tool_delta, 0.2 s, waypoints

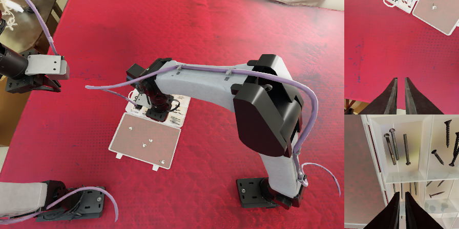R -29 532 226, 1 100 0, 36 0 93, 7. L -327 363 240, 20 97 10, 18 6 -98, 10. Camera 562, 2 92 40, 100 -2 0

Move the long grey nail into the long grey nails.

R500500517500499499499 L500500500500500500499
